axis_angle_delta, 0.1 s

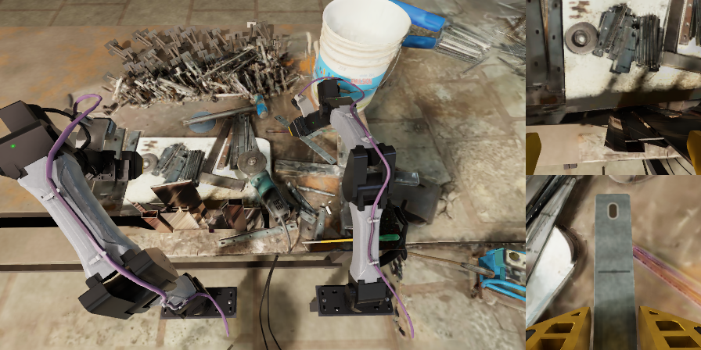R 557 -86 67, 34 52 -78, 61 -75 -24, 27. L 276 381 289, 48 -2 -88, -3 -100 0, 93. Camera -41 41 810, 48 -1 -88, -1 -100 0

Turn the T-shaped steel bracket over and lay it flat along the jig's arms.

right position: -2.9 -0.4 2.8; rotation: 0.51 0.68 -0.53 15.0; gripper: 0.0
left position: 0.0 0.0 0.0
